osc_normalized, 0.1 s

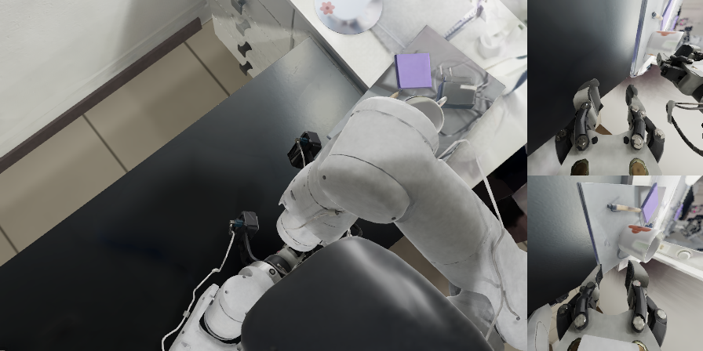R 273 -308 104, 10 -72 -69, 10 -68 72, 41. L 235 -139 58, 8 -80 -60, 9 -59 80, 43. Camera 174 28 1206, 18 -15 -97, -63 -78 0

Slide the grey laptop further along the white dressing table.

[-0.004, 0.002, -0.066, -0.008, 0.005, 0.003, 0.34, -0.016, 0.080, 0.021, 0.032, 0.005, -0.002, 0.27]
